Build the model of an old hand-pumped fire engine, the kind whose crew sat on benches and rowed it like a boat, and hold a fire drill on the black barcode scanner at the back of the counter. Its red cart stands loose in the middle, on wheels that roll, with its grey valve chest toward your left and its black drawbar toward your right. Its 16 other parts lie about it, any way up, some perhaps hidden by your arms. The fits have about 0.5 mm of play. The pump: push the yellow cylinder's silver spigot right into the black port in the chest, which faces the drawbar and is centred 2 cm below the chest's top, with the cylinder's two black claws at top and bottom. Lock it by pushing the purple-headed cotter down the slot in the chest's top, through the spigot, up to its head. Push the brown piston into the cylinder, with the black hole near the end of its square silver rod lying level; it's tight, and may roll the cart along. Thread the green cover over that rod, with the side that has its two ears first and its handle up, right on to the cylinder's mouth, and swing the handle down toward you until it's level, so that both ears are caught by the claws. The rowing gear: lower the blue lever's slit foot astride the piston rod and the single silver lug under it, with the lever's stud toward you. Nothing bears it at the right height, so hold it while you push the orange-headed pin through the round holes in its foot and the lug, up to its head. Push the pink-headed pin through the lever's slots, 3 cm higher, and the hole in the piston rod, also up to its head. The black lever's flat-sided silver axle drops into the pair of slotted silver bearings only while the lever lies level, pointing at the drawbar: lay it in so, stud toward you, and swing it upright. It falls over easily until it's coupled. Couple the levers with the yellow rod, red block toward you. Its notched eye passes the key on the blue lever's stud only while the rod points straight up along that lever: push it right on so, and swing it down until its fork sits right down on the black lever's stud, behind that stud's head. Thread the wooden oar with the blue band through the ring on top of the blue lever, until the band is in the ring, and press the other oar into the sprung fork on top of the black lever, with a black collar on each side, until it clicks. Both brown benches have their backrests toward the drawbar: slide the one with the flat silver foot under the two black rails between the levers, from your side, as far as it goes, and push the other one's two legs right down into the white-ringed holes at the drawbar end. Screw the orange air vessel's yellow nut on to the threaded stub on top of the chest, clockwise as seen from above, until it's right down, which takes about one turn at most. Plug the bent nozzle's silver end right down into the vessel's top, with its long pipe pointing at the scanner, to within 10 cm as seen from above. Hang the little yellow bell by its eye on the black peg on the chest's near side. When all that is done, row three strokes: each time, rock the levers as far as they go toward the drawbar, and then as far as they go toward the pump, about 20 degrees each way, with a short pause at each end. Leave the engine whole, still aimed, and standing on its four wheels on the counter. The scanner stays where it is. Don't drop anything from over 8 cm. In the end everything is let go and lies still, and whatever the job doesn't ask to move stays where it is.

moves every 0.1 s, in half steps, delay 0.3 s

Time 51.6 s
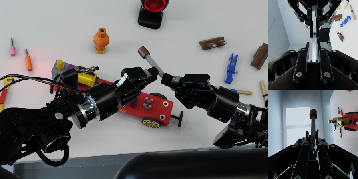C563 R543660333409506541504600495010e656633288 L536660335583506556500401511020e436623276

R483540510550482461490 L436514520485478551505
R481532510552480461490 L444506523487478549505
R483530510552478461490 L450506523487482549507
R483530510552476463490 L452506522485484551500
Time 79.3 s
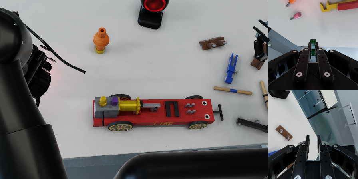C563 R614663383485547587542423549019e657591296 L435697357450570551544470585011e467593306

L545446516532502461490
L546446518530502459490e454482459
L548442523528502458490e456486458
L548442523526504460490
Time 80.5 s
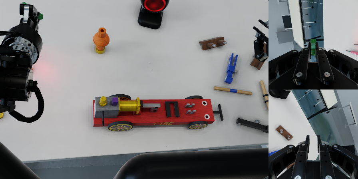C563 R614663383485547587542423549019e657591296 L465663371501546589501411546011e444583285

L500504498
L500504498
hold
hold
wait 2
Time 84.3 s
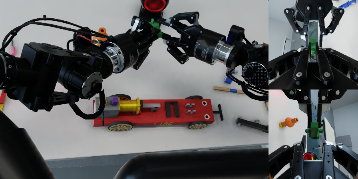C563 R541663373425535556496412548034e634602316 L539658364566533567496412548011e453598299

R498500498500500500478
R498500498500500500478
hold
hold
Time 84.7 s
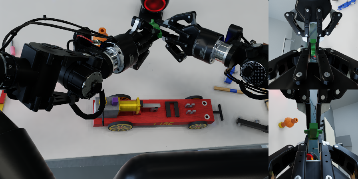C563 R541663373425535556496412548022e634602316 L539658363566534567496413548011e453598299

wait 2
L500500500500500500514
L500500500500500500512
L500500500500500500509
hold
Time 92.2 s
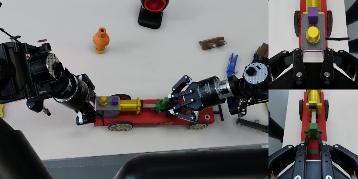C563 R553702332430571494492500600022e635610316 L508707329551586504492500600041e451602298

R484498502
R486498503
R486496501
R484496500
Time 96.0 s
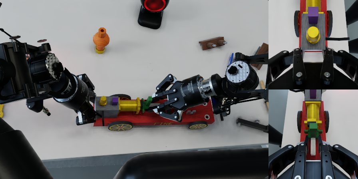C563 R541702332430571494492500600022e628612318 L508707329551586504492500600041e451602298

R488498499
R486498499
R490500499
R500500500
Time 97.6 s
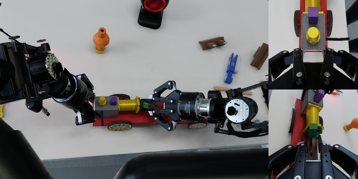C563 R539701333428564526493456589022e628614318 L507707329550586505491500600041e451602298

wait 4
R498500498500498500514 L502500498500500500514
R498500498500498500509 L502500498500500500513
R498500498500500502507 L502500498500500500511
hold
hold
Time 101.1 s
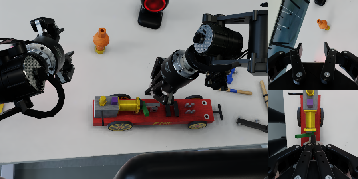C563 R539685334472596499491499600000e604585319 L483657353518565574455438565052e435583268

Re481482492 L447536545512488503500
R500496502 L458536536508492503500
L476524518504496502500
L492516503
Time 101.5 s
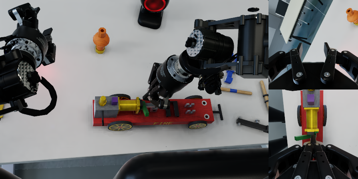C563 R539690333474596497493501600000e600587319 L469659367504549587450425544052e436587275

L500506498
L500504498
L498504498
L498504498
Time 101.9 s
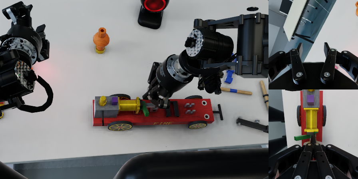C563 R539690333474597497492501600000e599586319 L465663370501546589450424541052e437590278

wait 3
R498502496
R499502490502498500500
R500502484
R500500484
R499498490
R499500492e490490495
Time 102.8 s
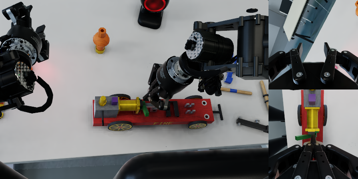C563 R539690332474597498492500600000e599586319 L465663370501547589450424541052e437590278

R499502490e490492495
R499504490
R499504488
R499506488
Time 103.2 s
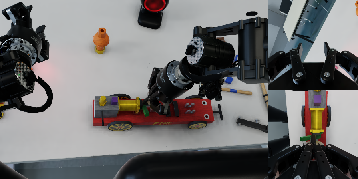C563 R539690329474597498492500600000e599585318 L465663370501547589450424541052e437590278

R499504490
R497506488
R497510486
R499510486
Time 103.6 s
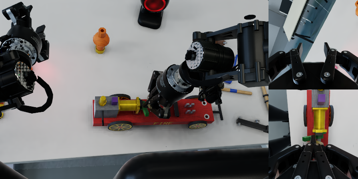C563 R539691328474597498491499600000e598584318 L465663370501547589450424541052e437590278

R499510488
R499510488
R499510490
R499510490
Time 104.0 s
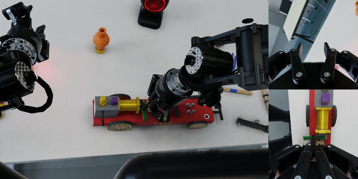C563 R539692326474597499491499600000e598585318 L465663370501547588450424541052e437590278

R499512490
R499512490
R501514492
R501516494
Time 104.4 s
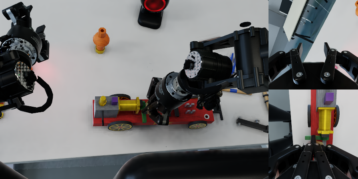C563 R539694324474597499491499600000e598586318 L465663370501547588450424541052e437590278

R501514494
R501512494
R500514496
R500514496
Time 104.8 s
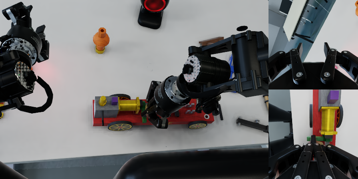C563 R539696323474597498491500600000e597588319 L465663370501547588450424541052e437590278

R500508498
R500500500
hold
R500498500
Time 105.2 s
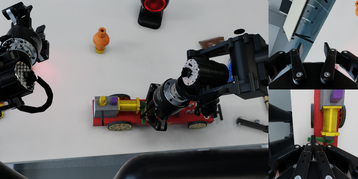C563 R538698322474596498491500600000e597589319 L465663370501547588450424541052e437590278

hold
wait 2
R506478503
R512456503
R536452526506494499500
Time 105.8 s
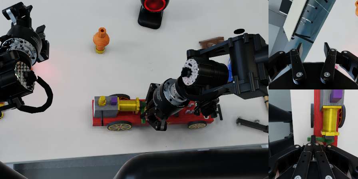C563 R538698322474596498491500600000e597589319 L465663370501547588450424541052e437590278

R558460544512488497500
R582470564519480492500
R594476571521472488500
R597480574524468484514
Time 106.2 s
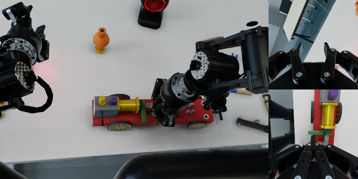C563 R541692323475597498489499599000e600584318 L465663370501547588450424541052e437590278

R596480571524466484509
R596488567524464480515
R596498567524462478510
R592508563522460476517
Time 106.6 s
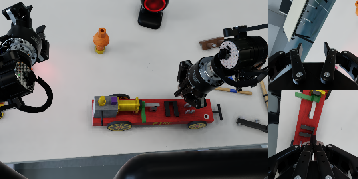C563 R562687338484598510464485592005e608575315 L465663370501547588450424541052e437590278

R592516565523462474512
R588524565519462474517
R589536559517462471511
R591546559515464469509
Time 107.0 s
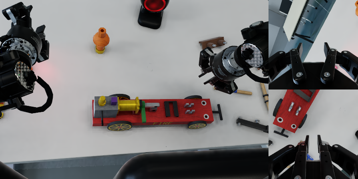C563 R583688352496597524436479574023e610573313 L465663370501547588450424541052e437590278

R589552555511466469500
R587554555509470473500e508560525
R586554550508474475500e516564524
R572556543506482482500
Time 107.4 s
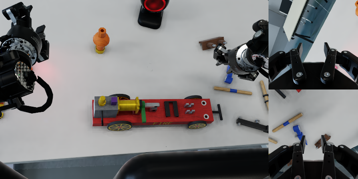C563 R601694366508592538415487551038e609579316 L465663370501547588450424541052e437590278

R561558536501488486500
R534556525499494494500
R519554516
R506534505
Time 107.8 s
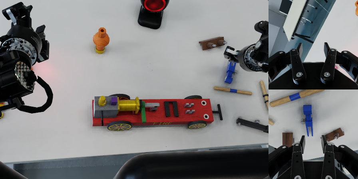C563 R616702376515588545407498536039e610589320 L465663370501547588450424541052e437590278

R500516496
R498504498
hold
hold
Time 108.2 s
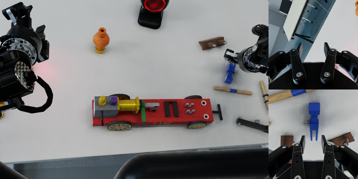C563 R621711381517588545406500534039e611599322 L465663370501547588450424541052e437590278

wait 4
R501514506
R503530512
R505536511
R505534511
R503524508
R503518506
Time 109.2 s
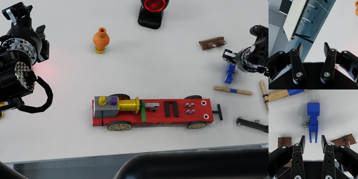C563 R621715382516588545406500533039e611603322 L465663370501547588450424541052e437590278

R502510502500500500460
R500504500500500498460
R500500500500500498474
R500500500500500500480e510500499
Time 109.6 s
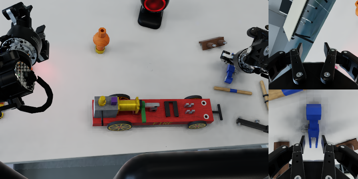C563 R622719384516588545406500533032e611609322 L465663370501547588450424541052e437590278

R500500500500500500480e510500499
R506500499500502500480
R504490498
R500480500
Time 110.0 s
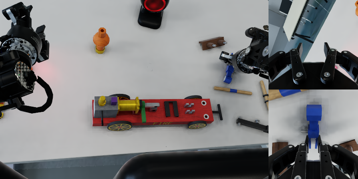C563 R621719384516588545405501532020e611609322 L465663370501547588450424541052e437590278

R500462504
R499448506
R501462508
R499482508
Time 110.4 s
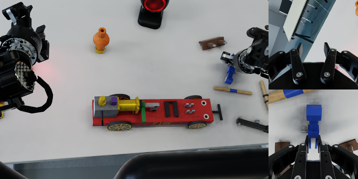C563 R621719383516588544406501533020e612608322 L465663370501547588450424541052e437590278

R500496504
R500496502
R500496502
R498496504
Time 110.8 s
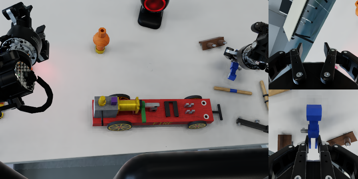C563 R621713384516588545406501534020e612602322 L465663370501547588450424541052e437590278

R498496504
R498498502
hold
hold
hold
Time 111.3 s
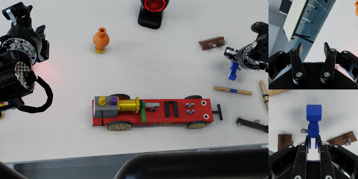C563 R622712384517588545406501533020e612602322 L465663370501547588450424541052e437590278

hold
R491482493500502504490
R481464486499504508490
R456458474498510522490
R437464462497514532490
R432470455494516540490
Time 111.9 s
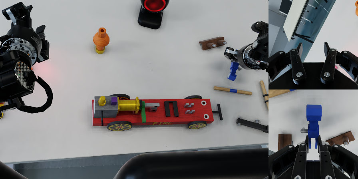C563 R620710382515588544406499534020e613599322 L465663370501547588450424541052e437590278

R434470456492520541490
R440472456488522543490
R438472456486522545490
R444474458482524544490
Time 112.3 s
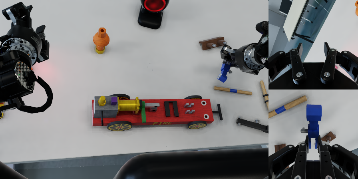C563 R607704374499591540412479544020e618590319 L465663370501547588450424541052e437590278

R444474458480522544490
R445476461478522544490
R446478459476524544490e548512484
R448480457472522542490e544518486
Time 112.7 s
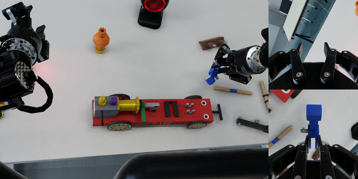C563 R594698365475592531431460560020e627586316 L465663370501547588450424541052e437590278

R448482455468522541490
R448482459466520539490
R448482459466518537490
R446480459465516535490
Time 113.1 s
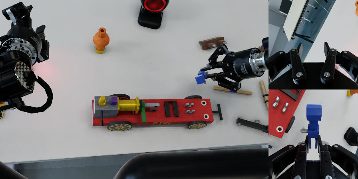C563 R583693358454586522452455575020e634587313 L465663370501547588450424541052e437590278

R444482454463516535490
R442480454463514533490
R440480450461510530490
R434478450463508527490
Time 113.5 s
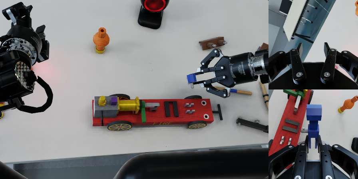C563 R570688348431572508477468592020e638592313 L465663370501547588450424541052e437590278

R433480447466506523490
R442496452474504516490
R453510461483502510490
R472528475489500505490
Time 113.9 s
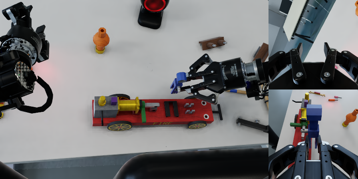C563 R557682339418557497490489599020e638597314 L465663370501547588450424541052e437590278

R485540487
R497530494
R499512494
hold
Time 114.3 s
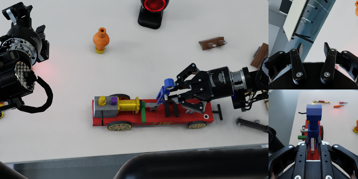C563 R549683333414551493491499600020e635602316 L465663370501547588450424541052e437590278

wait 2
R496502500502500502490
R494502499
R496504498
R498504498
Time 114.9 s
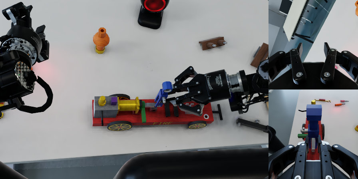C563 R549687333414550493491499600020e634604316 L465663370501547588450424541052e437590278

R500506498
R500510498
R500512500
R500510498
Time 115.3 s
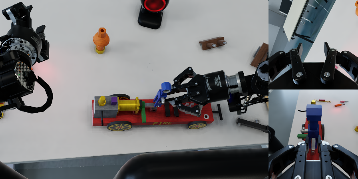C563 R548687333414550493491499600020e634605316 L465663370501547588450424541052e437590278

R500510498
R498510498
R498514498
R500516498
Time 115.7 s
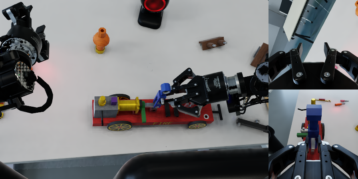C563 R548689333414550493491499600020e633607317 L465663370501547588450424541052e437590278

R500514498
R500514498
R500516498
R500516498
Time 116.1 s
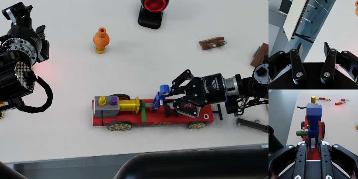C563 R548691333414550493491499600020e633609317 L465663370501547588450424541052e437590278

R500512498
R500510498
R500510498
R498512498
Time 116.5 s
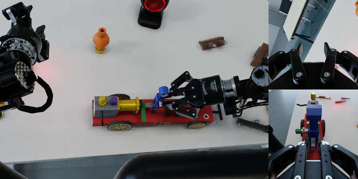C563 R548694333414550493491499600020e632611317 L465663370501547588450424541052e437590278

R500512498
R500512498
R500512498
R500514498
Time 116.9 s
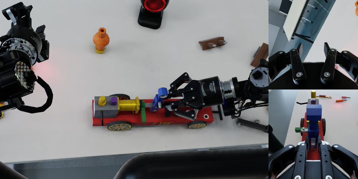C563 R548696333414550493491499600020e631612317 L465663370501547588450424541052e437590278

R500514500
R500512500
R500506498
hold
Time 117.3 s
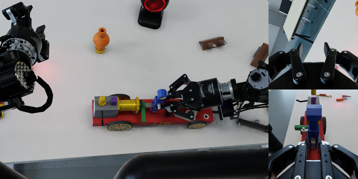C563 R548698333414550493491499600020e631614317 L465663370501547588450424541052e437590278

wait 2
L497522494495492489500
L493544489490484481500
L490562483483474470500
L490568481478468460500
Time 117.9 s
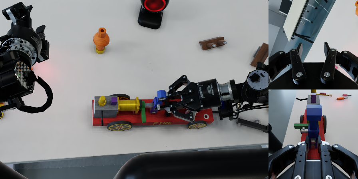C563 R548699333414550493491499600020e630615317 L465664370501547588448425541052e437591278

L490568481476462458493
L490568483474456457493
L494566483476454458489e501534512
L492564483478450460493e503536512
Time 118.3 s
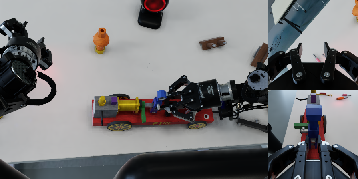C563 R548699333414550493491499600020e630615317 L462676366496559581424446536052e437595280

L486570477477448464490
L488570479477448466493
L490566481481450470500
L490564483484454476500
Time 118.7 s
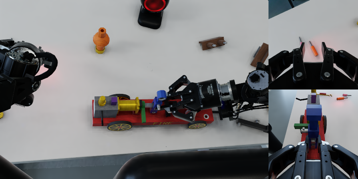C563 R548699333414550493491499600020e630615317 L460689362490574566403478511040e438601283

L493564491487466485500
L494562499491476489500
L495554508497488494500
L497548512
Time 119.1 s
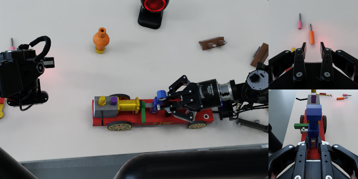C563 R548699333414550493491499600020e630615317 L457702359486584552403497478035e440607287

L499528506
L502510500
hold
hold
